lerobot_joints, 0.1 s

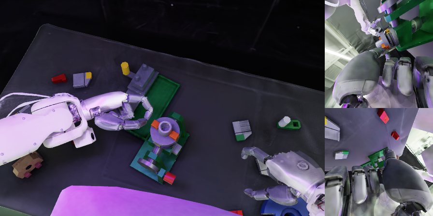R joints -3 -54 86 118 -126 30 14, 348 -178 121, -5 46 -89, -98 -18 -4, 71, tips -54 -53 202, -53 -134 203, -21 -75 99, -2 -79 92, 15 -87 82. L joints 55 -61 10 95 -54 3 21, 411 93 169, -19 -95 -25, 96 -13 -25, 0, tips -37 93 188, -38 98 190, -20 75 102, 0 77 96, 19 83 84. Camera 187 3 796, 38 9 -92, 24 -97 0
{"right_j1.pos": -3.2, "right_j2.pos": -53.6, "right_j3.pos": 86.0, "right_j4.pos": 118.1, "right_j5.pos": -126.4, "right_j6.pos": 30.0, "right_j7.pos": 14.0, "right_grip.pos": 74, "right_thumb_x.pos": -54.2, "right_thumb_y.pos": -52.7, "right_thumb_z.pos": 202.4, "right_index_x.pos": -52.5, "right_index_y.pos": -134.4, "right_index_z.pos": 203.1, "right_middle_x.pos": -21.0, "right_middle_y.pos": -75.3, "right_middle_z.pos": 98.9, "right_ring_x.pos": -2.2, "right_ring_y.pos": -78.8, "right_ring_z.pos": 92.5, "right_little_x.pos": 14.8, "right_little_y.pos": -87.0, "right_little_z.pos": 81.6, "left_j1.pos": 54.9, "left_j2.pos": -60.5, "left_j3.pos": 9.7, "left_j4.pos": 94.6, "left_j5.pos": -54.5, "left_j6.pos": 2.9, "left_j7.pos": 20.7, "left_grip.pos": 0, "left_thumb_x.pos": -36.9, "left_thumb_y.pos": 93.3, "left_thumb_z.pos": 188.3, "left_index_x.pos": -38.3, "left_index_y.pos": 98.5, "left_index_z.pos": 189.5, "left_middle_x.pos": -19.7, "left_middle_y.pos": 74.7, "left_middle_z.pos": 102.0, "left_ring_x.pos": 0.4, "left_ring_y.pos": 76.6, "left_ring_z.pos": 95.6, "left_little_x.pos": 18.7, "left_little_y.pos": 83.1, "left_little_z.pos": 84.4}

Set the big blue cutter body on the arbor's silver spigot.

{"right_j1.pos": -4.3, "right_j2.pos": -55.9, "right_j3.pos": 87.1, "right_j4.pos": 117.1, "right_j5.pos": -127.3, "right_j6.pos": 28.4, "right_j7.pos": 16.7, "right_grip.pos": 77, "right_thumb_x.pos": -54.0, "right_thumb_y.pos": -53.2, "right_thumb_z.pos": 202.4, "right_index_x.pos": -52.2, "right_index_y.pos": -133.8, "right_index_z.pos": 203.1, "right_middle_x.pos": -21.0, "right_middle_y.pos": -75.3, "right_middle_z.pos": 98.9, "right_ring_x.pos": -2.2, "right_ring_y.pos": -78.8, "right_ring_z.pos": 92.5, "right_little_x.pos": 14.7, "right_little_y.pos": -87.1, "right_little_z.pos": 81.6, "left_j1.pos": 55.1, "left_j2.pos": -60.5, "left_j3.pos": 9.4, "left_j4.pos": 94.6, "left_j5.pos": -54.4, "left_j6.pos": 2.9, "left_j7.pos": 20.7, "left_grip.pos": 0, "left_thumb_x.pos": -36.9, "left_thumb_y.pos": 93.3, "left_thumb_z.pos": 188.3, "left_index_x.pos": -38.2, "left_index_y.pos": 98.4, "left_index_z.pos": 189.5, "left_middle_x.pos": -19.8, "left_middle_y.pos": 74.8, "left_middle_z.pos": 101.9, "left_ring_x.pos": 0.3, "left_ring_y.pos": 76.7, "left_ring_z.pos": 95.5, "left_little_x.pos": 18.7, "left_little_y.pos": 83.1, "left_little_z.pos": 84.4}
